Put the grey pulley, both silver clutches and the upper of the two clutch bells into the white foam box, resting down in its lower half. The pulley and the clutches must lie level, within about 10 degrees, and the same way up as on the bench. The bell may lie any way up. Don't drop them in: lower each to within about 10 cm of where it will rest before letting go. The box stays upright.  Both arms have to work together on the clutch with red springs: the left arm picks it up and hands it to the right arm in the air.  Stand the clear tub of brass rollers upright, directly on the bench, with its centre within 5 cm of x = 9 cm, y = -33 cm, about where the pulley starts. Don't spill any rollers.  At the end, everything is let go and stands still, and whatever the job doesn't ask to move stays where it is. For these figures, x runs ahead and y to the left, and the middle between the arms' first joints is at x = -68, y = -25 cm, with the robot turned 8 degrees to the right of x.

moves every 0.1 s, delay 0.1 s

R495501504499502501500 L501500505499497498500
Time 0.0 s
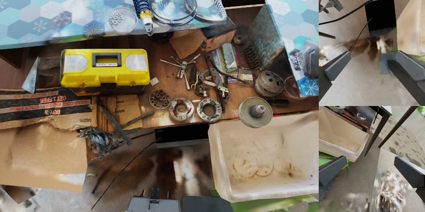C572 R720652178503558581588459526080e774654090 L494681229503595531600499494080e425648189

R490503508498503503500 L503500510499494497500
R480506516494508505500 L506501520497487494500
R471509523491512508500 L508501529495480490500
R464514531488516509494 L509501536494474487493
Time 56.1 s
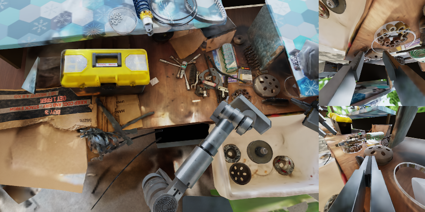C572 R642698322425525561563500578000e742689210 L594690310550575543435500576036e496645226

L480484487
L488489493
L494495497
L498499500
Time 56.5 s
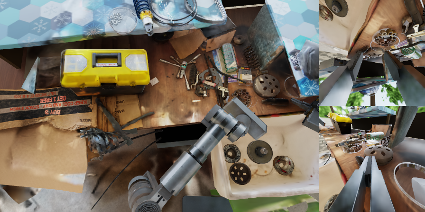C572 R642698322425525561563500578000e742689210 L589686306550575544435500576037e488641224

hold
hold
hold
hold
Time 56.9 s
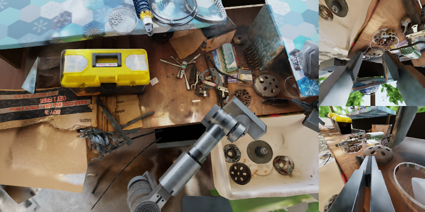C572 R642698322425525561563500578000e742689210 L588686306550575544435500576037e487641224

hold
hold
hold
hold
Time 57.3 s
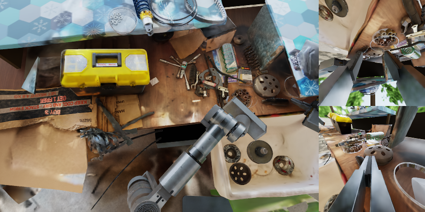C572 R642698322425525561563500578000e742689210 L588686306550575544435500576037e487641224

hold
hold
hold
hold
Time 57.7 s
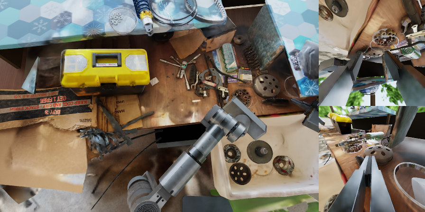C572 R642698322425525561563500578000e742689210 L588686306550575544435500576037e487641224

done
